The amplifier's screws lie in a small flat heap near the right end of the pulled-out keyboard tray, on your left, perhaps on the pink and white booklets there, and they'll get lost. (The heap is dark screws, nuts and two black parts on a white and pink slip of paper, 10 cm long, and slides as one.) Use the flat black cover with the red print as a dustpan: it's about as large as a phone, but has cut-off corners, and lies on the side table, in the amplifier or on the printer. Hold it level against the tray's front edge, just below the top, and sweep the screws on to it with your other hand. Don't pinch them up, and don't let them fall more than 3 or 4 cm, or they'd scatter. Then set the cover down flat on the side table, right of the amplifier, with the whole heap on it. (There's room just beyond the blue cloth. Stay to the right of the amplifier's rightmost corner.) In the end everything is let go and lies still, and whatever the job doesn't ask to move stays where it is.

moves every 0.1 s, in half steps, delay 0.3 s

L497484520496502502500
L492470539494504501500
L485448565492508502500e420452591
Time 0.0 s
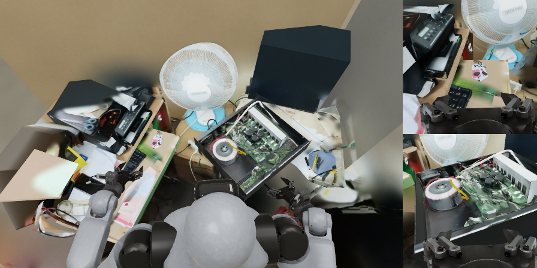C559 R583782357471558576594503533090e592739211 L418780375515557581598501481090e395734226

L482442576489510504500e392394616
L477436583489510508500
L476440581486510508500
L470442583483510507500e443270634
L459444584484508509500e489170656
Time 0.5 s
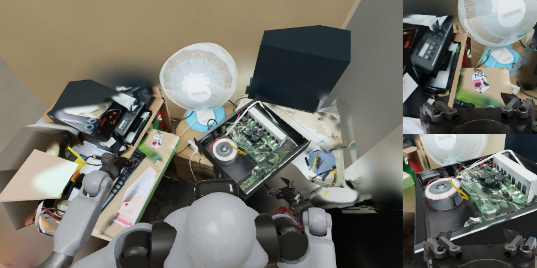C559 R583782357471558576594503533090e592739211 L416770388519564575597500475090e381719245

L447458583480510513500
L428468578475508516500e564320643
L426470586474506514500e574382640
L422474583472508515500
L415484578472506515500
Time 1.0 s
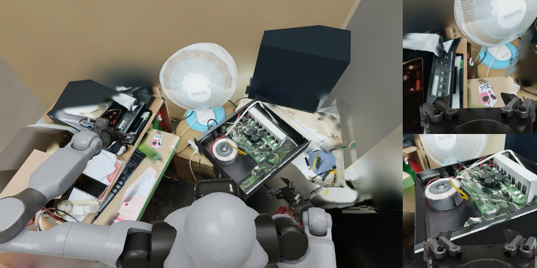C559 R583782357471558576594503533090e592739211 L410756408524576561594499465090e376666281

L411490576473506517500
L411502571475506516500e598512647
L411508571476504515500e597552648
L423526551486500512500
L444540535498498508500
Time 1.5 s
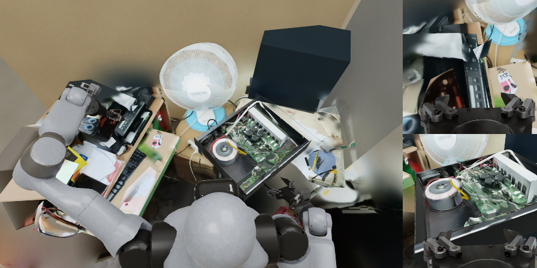C559 R583782357471558576594503533090e592739211 L394752427519591536590499456090e395651315

L473528513
L494508506
L500494504
L502496504
L502498504
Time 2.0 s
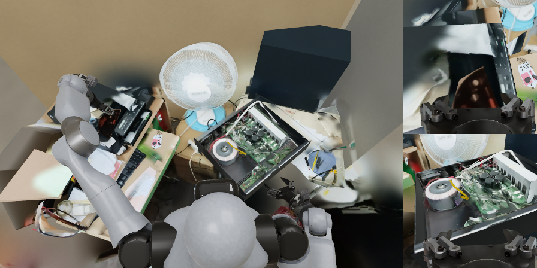C559 R583782357471558576594503533090e592739211 L381758435514595527589500455090e406662334

hold
hold
hold
L500506500
L501512502
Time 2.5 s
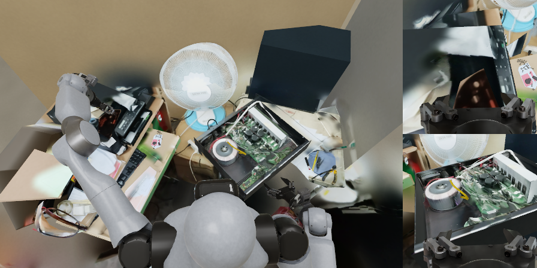C559 R583782357471558576594503533090e592739211 L381757436514595528589501455090e406662335

L501512502
L500512504
L501512506
L502510504
L502510504e513502511
L502512504e516502512
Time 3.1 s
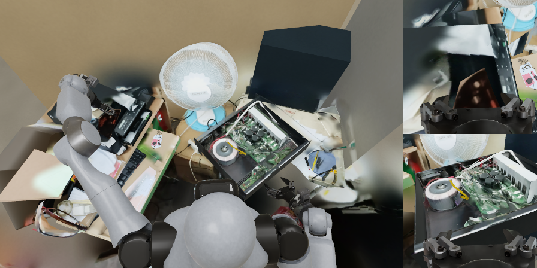C559 R583782357471558576594503533090e592739211 L381760436513595528589501455090e407664335

L495514498
L495514498
L498514501
L499512503
L499512503
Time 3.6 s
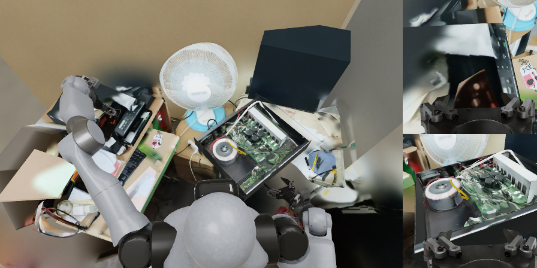C559 R583782357471558576594503533090e592739211 L382763437514595528589500455090e409665337

L502512504
L502510504e512504509
L502510504e513504511
L495514498
L496514497
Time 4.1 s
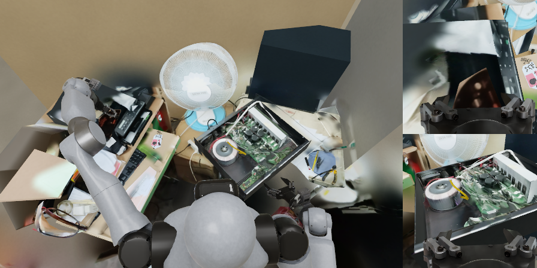C559 R583782357471558576594503533090e592739211 L382766438514595528589500455090e409667338

L498512501
L500518500
L499520498
L500500500500500500500
L500500500
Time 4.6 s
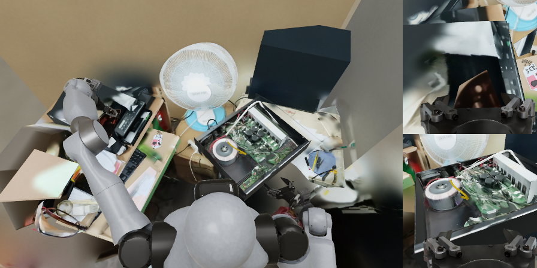C559 R583782357471558576594503533090e592739211 L382767439514595529589501455090e410668340

hold
hold
L499502498500500500465
L499500498500500500465
L498504496500500500474
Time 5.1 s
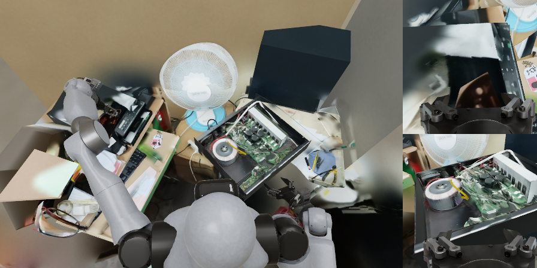C559 R583782357471558576594503533090e592739211 L382767439514595529589501455090e410668340

L497508495498500501491
L496510493498500501494
L496510493498500501494
L496500493498500501494
L496490493498500501504
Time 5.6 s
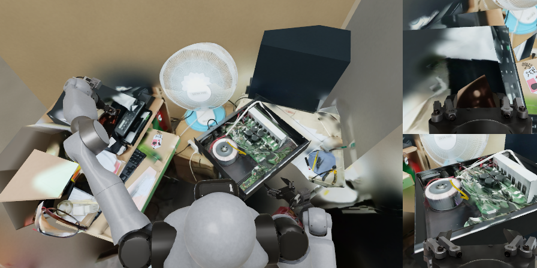C559 R583782357471558576594503533090e592739211 L383766440514594530589501454062e410667340

L500458487
L502428483
L501444493
L498482496e509484500
L499504494e509498504
hold
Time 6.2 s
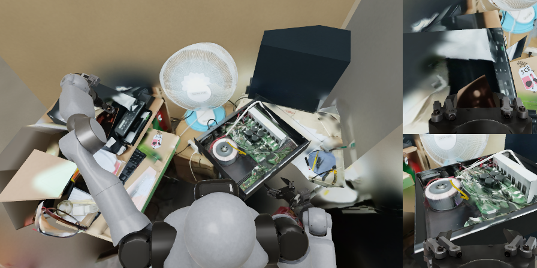C559 R583782357471558576594503533090e592739211 L383757438514595529589501454062e411662338

hold
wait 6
R479496520499500498500 L525498496500500500490
R460494540496500497500 L549494489
R432484564496496497500e586524569 L575492482
R420482575495496496500e674468606 L585492481
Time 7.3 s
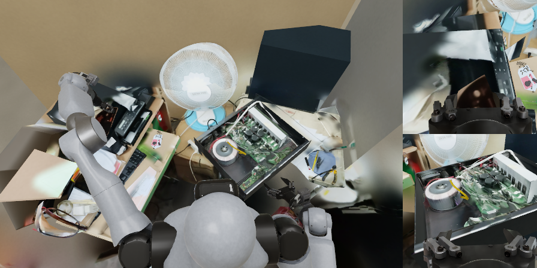C559 R583783357472559576594503533090e595738213 L383757437513595529589501455062e412659337

R409484572494492494500 L591498480499500498490
R408492569492492493500e675444687 L591504480e537452489
R403492564494492494500e620470703 L591516480497496499490e542460498
R404492562494494494500 L583526480496494502490
R398494551493494495500 L583536480497494499490
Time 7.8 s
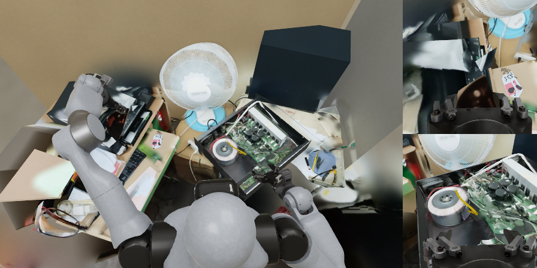C559 R567780374474563573594501533090e623737238 L401755434513594530590501456061e416647332

R393492547495492496500e501516686 L587542484499494498490
R389496535495492496500e477520672 L585548488497492499490e542496518
R391500530494494494500 L582554487497490499490e545502523
R384500522494492497500 L577558490498490501490
R384502518494492497500e424530628 L576562486497490499490
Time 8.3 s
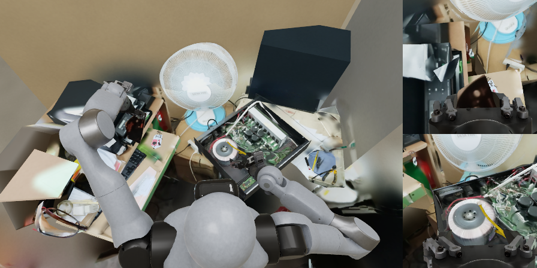C559 R541779387474569568593500536090e635738286 L422762431512594531592501462061e424641333

R388504516494494497500 L581558490497492499490
R385504515494494497500 L581558490497492499490
R387506514494494497500e401518595 L579558491497490499490e501534522
R389504517494494497500e403504589 L580558488497490499490e487542523
R393508517494496497500 L583556489498490496490
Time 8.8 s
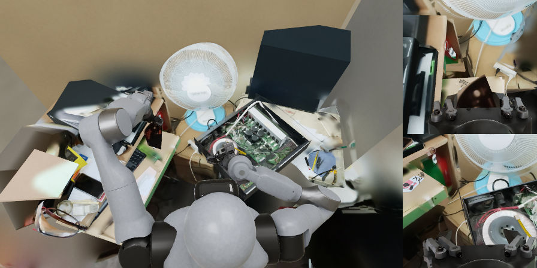C559 R513779392473574562591499541090e617747318 L441776429508595531596501472061e433644339

R396510518495496496500 L582554492498492496490
R400516518e413486561 L564544492499494498490e490544519
R406518519497498499500e424474557 L545532496500496500490e471546514
R426520520 L526516497
R439520517 L513504500
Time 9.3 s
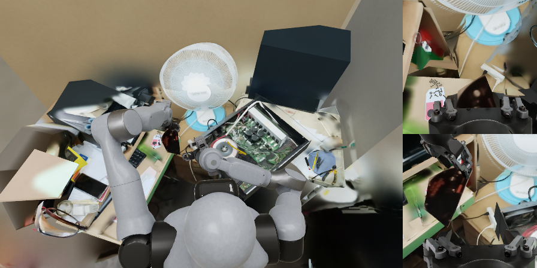C559 R484781395472578556589499545090e591751337 L460789428506595531598500481061e436652345

R469514510e473482522 L501500502e476516497
R491504505e495480516 Le476516497
R503500505 L504502500
hold
hold
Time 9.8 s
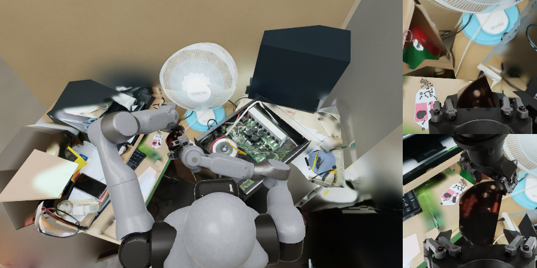C559 R469785398472578555589500546090e578747346 L464792427505595531598500483061e431658346

hold
hold
hold
hold
hold
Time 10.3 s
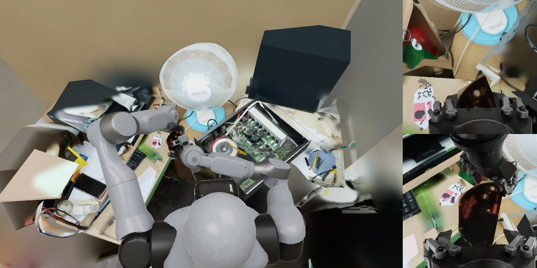C559 R469785399472578555589499546090e578746346 L465792427506595531598500483061e430659346

hold
R497508506
R493518513
R499514510e504468523
R498514508e507456530
R500510516
R499516510
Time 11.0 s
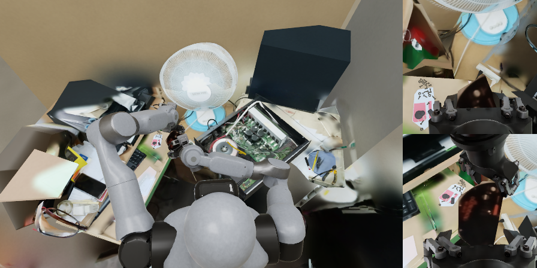C559 R468787400472579555589500546090e578745347 L465792427506595531598500482061e430659346

R498510505e501466522
R497506504500500500496e501456527
R502504512
R500510509
R499510507e496476514
